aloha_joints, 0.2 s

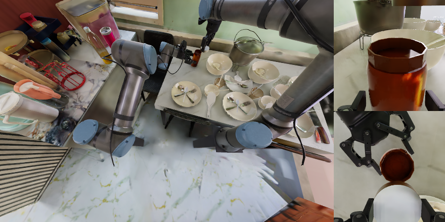R joints -68 -113 -83 -76 91 -28, 639 -261 180, 0 1 -100, 77 -64 -1, 62. L joints -108 -157 -64 -13 22 52, 669 -229 59, -9 -96 -28, -100 9 0, 79. Camera -70 3 648, 38 2 -92, 2 -100 -1
[-1.882, -2.735, -1.123, -0.233, 0.381, 0.912, 0.90, -1.180, -1.977, -1.448, -1.319, 1.582, -0.489, 0.71]

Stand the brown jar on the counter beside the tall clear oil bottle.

[-1.885, -2.740, -1.114, -0.228, 0.383, 0.903, 0.90, -1.180, -1.977, -1.448, -1.319, 1.582, -0.489, 0.55]
